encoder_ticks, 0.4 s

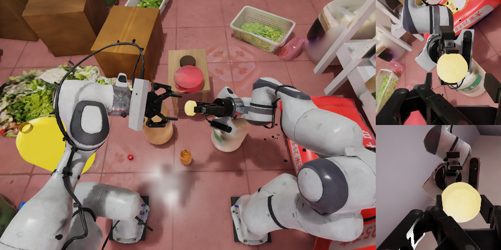R joints 39 -17 -34 -152 93 68 -91, 294 -11 505, -29 85 45, -59 -53 61, 52. L joints -10 -62 -4 -151 -60 112 -61, 277 38 535, 21 -84 -50, -78 17 -61, 72. Camera -83 -12 1107, 46 2 -89, 1 -100 -2
2489,1860,1658,318,3107,2827,1009,52,1931,1341,2004,329,1366,3320,1353,72

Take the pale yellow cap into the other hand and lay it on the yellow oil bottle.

2489,1860,1658,318,3107,2827,1009,12,1917,1379,1950,320,1312,3384,1370,72
